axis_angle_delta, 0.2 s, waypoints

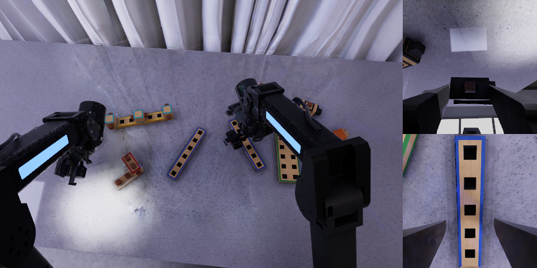R 441 -133 26, -2 0 -100, -44 90 0, 60. L 355 379 82, -4 61 -79, -100 -3 3, 54. Camera 150 -6 709, 42 3 -91, 2 -100 -2

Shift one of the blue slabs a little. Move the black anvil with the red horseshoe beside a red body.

right position: 0.0 -0.1 -0.8; rotation: -0.16 0.00 -0.99 0.2; gripper: 6.0
left position: 0.0 0.0 0.0; gripper: 4.0
